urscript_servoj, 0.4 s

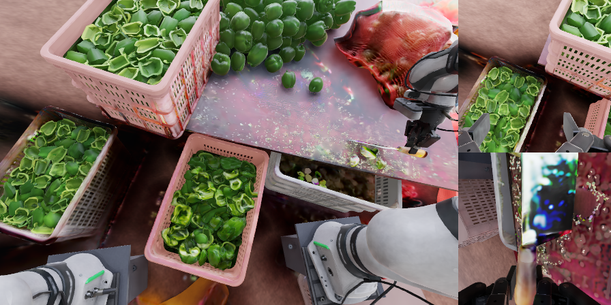R joints -25 26 -16 -120 -17 116 -102, 283 -746 81, -58 0 -82, 77 -31 -55, 28. L joints 9 -64 3 -163 -3 127 11, 346 442 399, 48 1 -88, 1 -100 -1, 89. Camera 87 -8 702, 36 -10 -93, -12 -99 6
servoj([-0.4306, 0.4493, -0.2870, -2.0979, -0.3043, 2.0318, -1.7776]) # right
rq_move(176) # right
servoj([0.1556, -1.1227, 0.0476, -2.8464, -0.0474, 2.2137, 0.1910]) # left
rq_move(0) # left

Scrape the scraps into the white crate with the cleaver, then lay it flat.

servoj([-0.4265, 0.3471, -0.3276, -2.2770, -0.3822, 2.1219, -1.7317]) # right
rq_move(255) # right
